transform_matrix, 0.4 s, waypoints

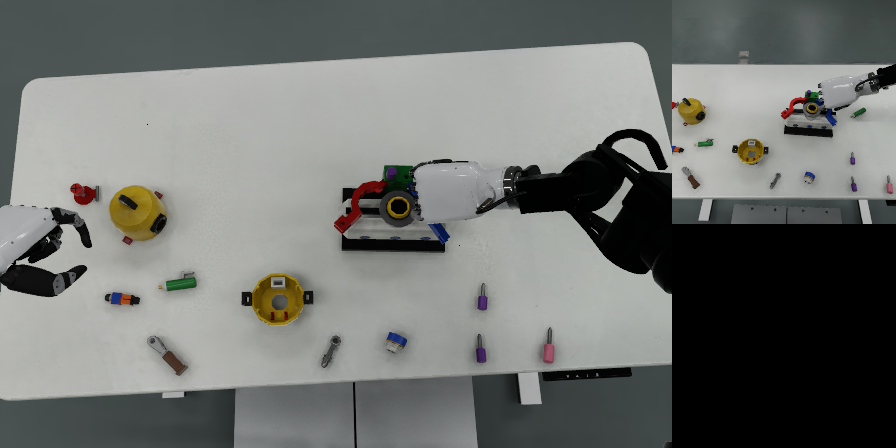R 452 -127 106, -1 -1 -100, -4 100 -1, 26, tips -42 126 187, -45 172 205, -49 122 151, -69 128 142, -89 134 133. L 349 346 220, -1 -65 -76, 99 -12 9, 23, tips 37 99 198, 41 158 210, 44 111 155, 65 115 148, 87 119 142. Camera 158 27 959, 30 0 -95, 0 -100 0
right matrix: -0.999 -0.043 -0.005 0.452 -0.043 0.999 -0.015 -0.127 0.006 -0.015 -1.000 0.106; gripper: 0.026; thumb: -0.042 0.126 0.187; index: -0.045 0.172 0.205; middle: -0.049 0.122 0.151; ring: -0.069 0.128 0.142; little: -0.089 0.134 0.133
left matrix: 0.147 0.989 -0.010 0.349 0.749 -0.118 -0.652 0.346 -0.646 0.089 -0.758 0.220; gripper: 0.023; thumb: 0.037 0.099 0.198; index: 0.041 0.158 0.210; middle: 0.044 0.111 0.155; ring: 0.065 0.115 0.148; little: 0.087 0.119 0.142

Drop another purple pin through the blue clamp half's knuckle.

right matrix: -0.999 -0.043 -0.004 0.452 -0.043 0.999 -0.014 -0.128 0.004 -0.014 -1.000 0.129; gripper: 0.038; thumb: -0.042 0.124 0.188; index: -0.044 0.174 0.205
left matrix: 0.148 0.989 -0.010 0.349 0.749 -0.119 -0.652 0.346 -0.645 0.089 -0.759 0.220; gripper: 0.025
